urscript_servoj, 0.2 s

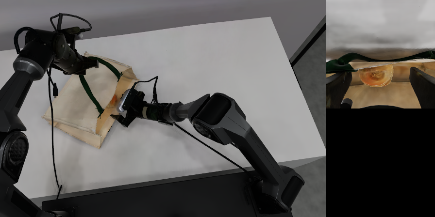R joints 39 144 -76 -27 -36 15, 380 119 44, 45 74 -50, -85 53 1, 86. L joints -16 111 -93 5 61 -10, 435 209 230, 29 -4 -96, 13 99 0, 13. Camera -13 10 880, 40 -6 -92, -14 -99 0
servoj([0.6835, 2.5197, -1.3236, -0.4736, -0.6258, 0.2664]) # right
rq_move(34) # right
servoj([-0.2813, 1.9286, -1.6244, 0.0884, 1.0564, -0.1719]) # left
rq_move(223) # left

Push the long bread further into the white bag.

servoj([0.6699, 2.4851, -1.2625, -0.4505, -0.6795, 0.2366]) # right
rq_move(31) # right
rq_move(255) # left
